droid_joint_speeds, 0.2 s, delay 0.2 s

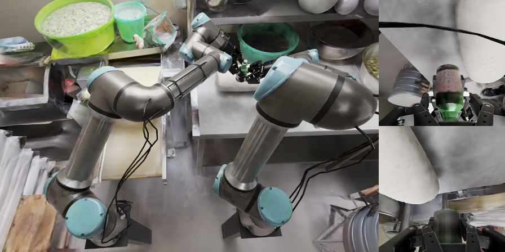R joints 54 -70 101 -99 -37 -117, 619 -322 196, 28 79 -55, -94 34 0, 48. L joints 48 -39 50 -123 -134 59, 621 -320 234, -26 -70 -67, 94 -34 -1, 74. Camera -115 -24 943, 52 -2 -85, -6 -100 -1

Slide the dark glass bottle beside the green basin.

[-0.24, 0.02, -0.06, 0.21, -0.06, -0.21, 0.91, 0.15, -0.18, 0.12, 0.08, -0.05, 0.05, 0.15]
